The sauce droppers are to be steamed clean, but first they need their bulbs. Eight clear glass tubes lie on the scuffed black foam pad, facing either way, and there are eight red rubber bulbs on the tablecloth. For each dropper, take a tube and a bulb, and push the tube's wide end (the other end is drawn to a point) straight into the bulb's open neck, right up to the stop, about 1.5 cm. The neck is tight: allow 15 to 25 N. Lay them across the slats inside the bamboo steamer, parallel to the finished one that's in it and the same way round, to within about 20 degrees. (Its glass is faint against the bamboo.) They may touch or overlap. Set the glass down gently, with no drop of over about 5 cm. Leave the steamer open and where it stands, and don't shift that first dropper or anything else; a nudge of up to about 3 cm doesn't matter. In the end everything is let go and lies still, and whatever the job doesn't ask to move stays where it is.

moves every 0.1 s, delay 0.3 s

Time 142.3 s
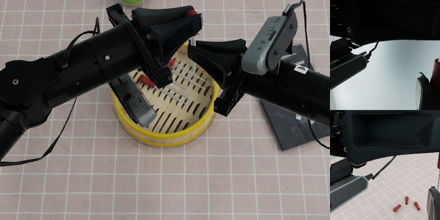C569 R507628321415518550553520583005 L508616325588505548453529583021

R497501496 L498496501
R498501496 L498496501
R501507494499499499496 L487497497501498499500
R504512492498499498496 L476498493502496499500
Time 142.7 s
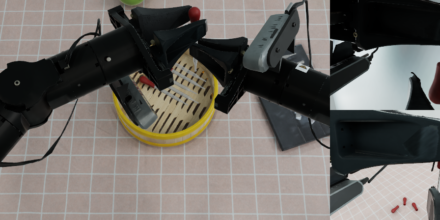C569 R507627321416518551554520582005 L508617324588506547453529583028

R503528495494498493496 L461513497504492504500
R502538497491496489496 L453528503505489509500
R495552505484491478496 L454541512518491524500
R488565513479487469496 L459547517530495537500
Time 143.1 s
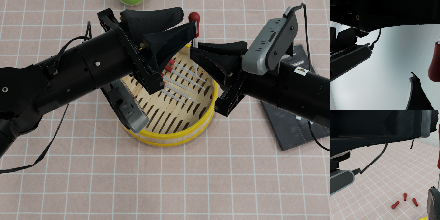C569 R508631321416521550554521581005 L503616323587504550451528583028

R485567519478487460496 L466548519539503547500
R485564520481488455496 L470546520541508552500
R486563520487494451496 L474544519541514553500
R488564519492498449496 L476546520539518554500
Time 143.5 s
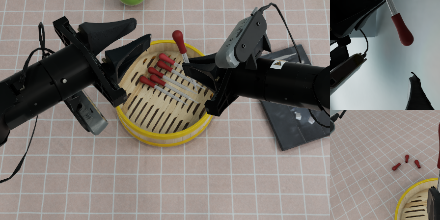C569 R504648323420550535551523583005 L488627326579515559441496580028

R492567518495501454496 L478543520537523554500
R495569516496503461496 L479539520536526554500
R498566510495502473496 L479538519535531552500
R499561506493501482496 L479537519534534552500
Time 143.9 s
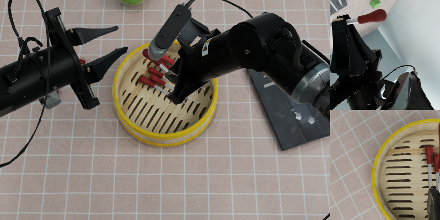C569 R498671330457589516552509585005 L479640332574535558475434571028

R499548503494500489496 L480537519532539550500
R499538502495500492496 L480536519530541549500
R499524502497500495496 L480536519528545547500
R499516502498500497496 L480536518525547545500
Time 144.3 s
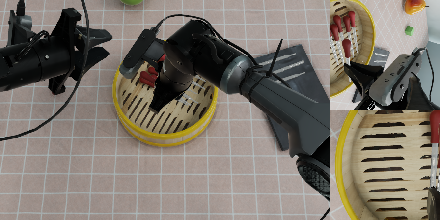C569 R496693332487599510554499584005 L474651336567554551533417544028

R498506503 L479537518523550543500
R497501503 L479537518521552542500
R497498503 L479537519518554540500
R497497503 L479538519515556539500
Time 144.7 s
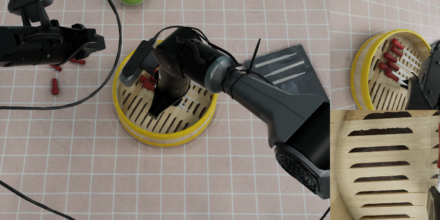C569 R497705332495600503554501584005 L468664342554575537584448482028

R498496502502499500514 L479540519512558537500
R498496502502499500507 L480541519509560535500
R498497502 L480544520505561533500
R498498501 L479546521501561532500
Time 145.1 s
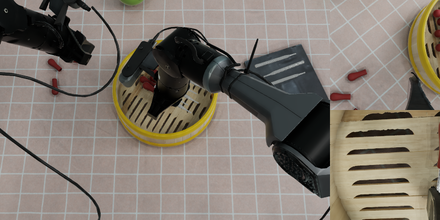C569 R497706332495600503554501584007 L460676347536590525568493427028

L479547520497556527500
L480547519494550524500
L484541514494533516500
L489535510494519509500
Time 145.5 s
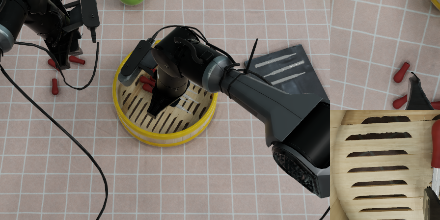C569 R496706333495600504554500584012 L453688354517597514514512402028

L494522505496509504500
L498511503498504502500
L498504501
L498503500
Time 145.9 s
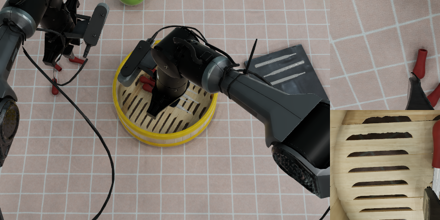C569 R496706333495600504554499584012 L447703359501600503469503405028

L499503500
L499503500
L499503500
L499502500
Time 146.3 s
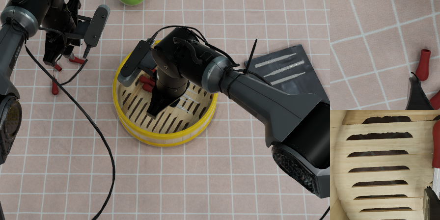C569 R496706333495600504554499584012 L446704359500600502468502405028

hold
hold
hold
R502488500501501502500
R503476500503501504500
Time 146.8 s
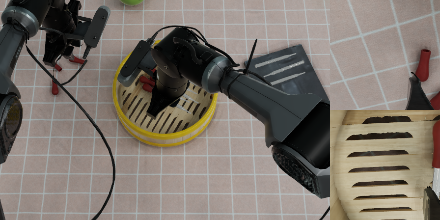C569 R496706333495600504554499584012 L446704359500600501467501406028

R519463504506497504507
R535457505507492504507
R558467510506480499500
R574477513506471494500
R582491513504462490500
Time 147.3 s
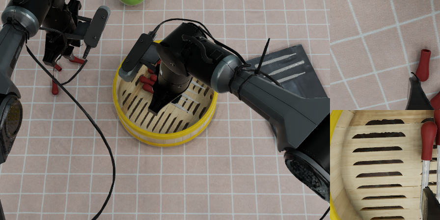C569 R498697333491599509552497585016 L446704359500600501467501406028

R584499512502457488500
R584508511499455487500
R584513511497456488500
R576520508494464490500
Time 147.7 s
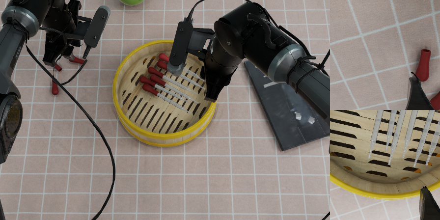C569 R520688338491599513523489597018 L446704359500600501467501406028

R568524506492472492500
R548528502491483495500
R532532499489491497500
R517524496492496498500
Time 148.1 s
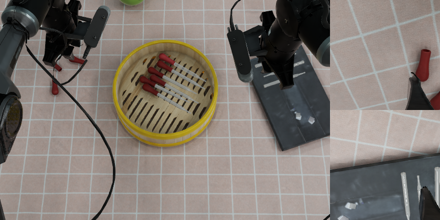C569 R547691343498599510477490597018 L446704359500600501467501406028

R508515495494498499500
R504508495496499500500
R504507495497500500500
R504506495497500500500
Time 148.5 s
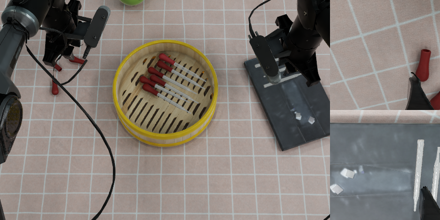C569 R556698344501600503467497594018 L446704359500600501467501406028

R503506495497500500500
R502506496
R501505496
R501503497
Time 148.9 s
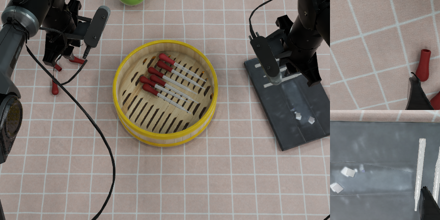C569 R557698344501600502466498594018 L446704359500600501467501406028

hold
hold
hold
hold
